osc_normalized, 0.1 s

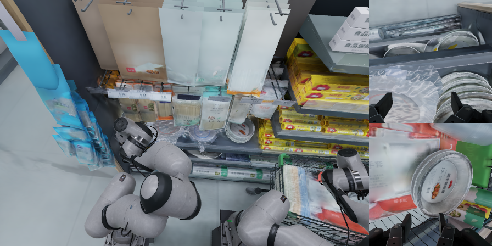R 173 -887 140, -34 -52 -78, -15 -80 59, 46. L 439 306 149, 37 -5 -93, 14 99 0, 89. Camera -135 24 1196, 55 2 -83, 8 -100 3

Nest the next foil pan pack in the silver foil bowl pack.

[0.002, 0.009, 0.046, 0.000, 0.000, 0.000, -0.02, 0.000, 0.000, 0.000, 0.000, 0.000, 0.000, -1.00]
